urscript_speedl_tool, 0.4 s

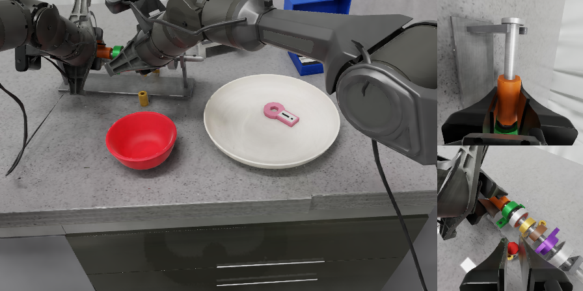R -141 382 571, -51 65 56, 74 0 68, 14. L -228 409 628, 9 70 71, 8 -72 69, 24. Camera 480, -2 72 69, 100 2 0

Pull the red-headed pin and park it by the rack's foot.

speedl(in_tool([-0.018, -0.001, 0.018, 0.01, -0.15, 0.00]), a=5) # right
rq_move(255) # right
speedl(in_tool([0.000, 0.000, 0.000, 0.00, 0.00, 0.00]), a=5) # left
rq_move(255) # left
